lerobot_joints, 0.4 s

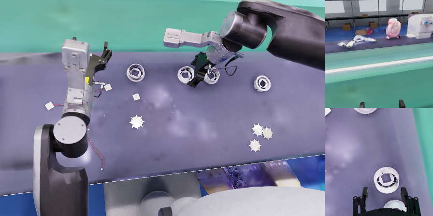R joints 86 29 -106 -86 60 61 25, 428 -72 47, 4 11 -99, 95 -31 0, 65. L joints 18 13 -2 -120 -10 27 -6, 465 234 147, 95 -14 -27, -15 -99 -2, 69. Camera 158 191 707, 23 -22 -95, -10 -98 20
{"right_j1.pos": 85.7, "right_j2.pos": 29.3, "right_j3.pos": -105.8, "right_j4.pos": -85.8, "right_j5.pos": 60.4, "right_j6.pos": 61.5, "right_j7.pos": 24.8, "right_grip.pos": 94, "left_j1.pos": 17.9, "left_j2.pos": 12.8, "left_j3.pos": -1.9, "left_j4.pos": -120.2, "left_j5.pos": -10.5, "left_j6.pos": 26.6, "left_j7.pos": -5.9, "left_grip.pos": 100}

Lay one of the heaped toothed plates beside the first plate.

{"right_j1.pos": 90.3, "right_j2.pos": 46.9, "right_j3.pos": -109.7, "right_j4.pos": -105.5, "right_j5.pos": 65.8, "right_j6.pos": 64.1, "right_j7.pos": 17.2, "right_grip.pos": 80, "left_j1.pos": 17.9, "left_j2.pos": 12.8, "left_j3.pos": -1.9, "left_j4.pos": -120.2, "left_j5.pos": -10.5, "left_j6.pos": 26.6, "left_j7.pos": -5.9, "left_grip.pos": 100}
